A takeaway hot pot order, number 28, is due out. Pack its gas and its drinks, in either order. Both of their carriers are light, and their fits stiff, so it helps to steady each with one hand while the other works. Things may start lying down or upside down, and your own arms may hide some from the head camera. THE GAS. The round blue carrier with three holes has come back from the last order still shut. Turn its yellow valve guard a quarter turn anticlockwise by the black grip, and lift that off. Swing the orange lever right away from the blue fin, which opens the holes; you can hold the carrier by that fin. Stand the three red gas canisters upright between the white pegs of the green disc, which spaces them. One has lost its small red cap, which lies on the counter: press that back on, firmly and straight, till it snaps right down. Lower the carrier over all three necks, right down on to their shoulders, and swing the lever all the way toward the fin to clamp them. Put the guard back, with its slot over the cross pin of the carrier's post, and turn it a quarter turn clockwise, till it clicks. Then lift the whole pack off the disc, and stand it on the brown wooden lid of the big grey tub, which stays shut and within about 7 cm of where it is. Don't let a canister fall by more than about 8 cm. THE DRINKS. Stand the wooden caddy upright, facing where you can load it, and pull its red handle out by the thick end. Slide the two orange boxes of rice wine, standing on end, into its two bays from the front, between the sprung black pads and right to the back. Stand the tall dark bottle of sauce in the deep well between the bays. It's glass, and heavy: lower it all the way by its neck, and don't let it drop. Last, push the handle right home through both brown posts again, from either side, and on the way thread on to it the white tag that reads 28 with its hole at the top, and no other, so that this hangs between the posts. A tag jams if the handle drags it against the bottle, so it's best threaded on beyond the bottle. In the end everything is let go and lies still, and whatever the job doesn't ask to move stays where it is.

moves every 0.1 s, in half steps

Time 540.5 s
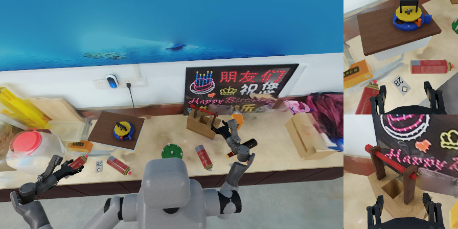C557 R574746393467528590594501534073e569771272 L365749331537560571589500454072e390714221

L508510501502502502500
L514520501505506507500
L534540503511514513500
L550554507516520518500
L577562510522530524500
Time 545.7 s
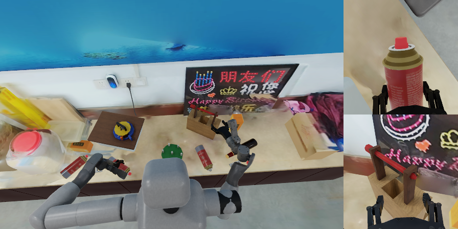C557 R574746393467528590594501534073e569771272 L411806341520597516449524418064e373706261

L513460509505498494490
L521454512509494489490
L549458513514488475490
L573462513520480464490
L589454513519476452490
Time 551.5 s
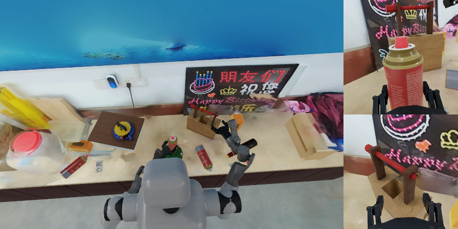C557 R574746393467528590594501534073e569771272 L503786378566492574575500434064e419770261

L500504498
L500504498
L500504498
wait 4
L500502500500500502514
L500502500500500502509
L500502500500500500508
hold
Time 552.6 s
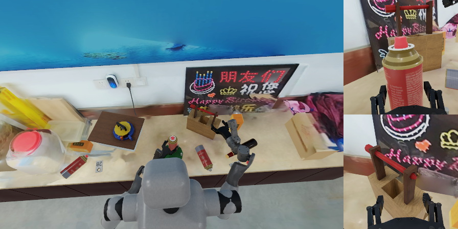C557 R574746393467528590594501534073e569771272 L503787378566492574575501433071e419770261

hold
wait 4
L493502491
L484502482
L469504467
L460504458
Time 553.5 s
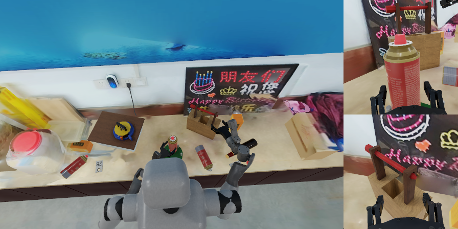C557 R574746393467528590594501534073e569771272 L499787373566492574575501433071e415768257

L455494468498502504500
L454482481495502508500
L438458494493502513500
L428444499490504517500
L411430503488506523500e421438488
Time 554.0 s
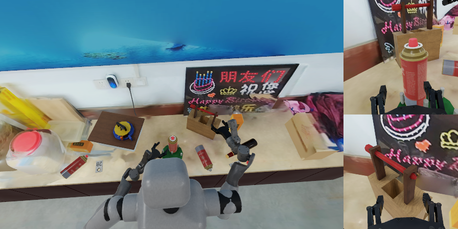C557 R574746393467528590594501534073e569771272 L486781370568502573573502432071e403760253

L401430504483506527500e418426492
L391430506481504528500
L389438503479504530500
L387448503479502532500
L385456503477502532500
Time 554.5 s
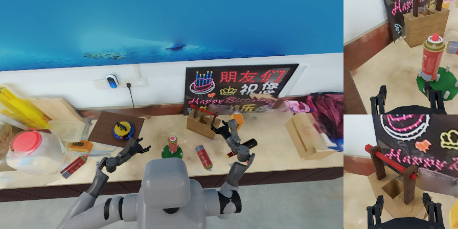C557 R574746393467528590594501534073e569771272 L459767371566534567570503429071e383737253

L383466501475502532500
L379472504475500534500e470430515
L375482502472498536500
L373486502473496534500
L371496500473496534500
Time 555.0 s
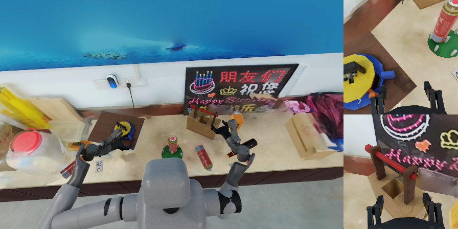C557 R574746393467528590594501534073e569771272 L426762369550570551568504427071e374717258

L372504498473496534500
L374512494473496534500
L376518490475496534500
L379526486475496532500
L381532484477496530500
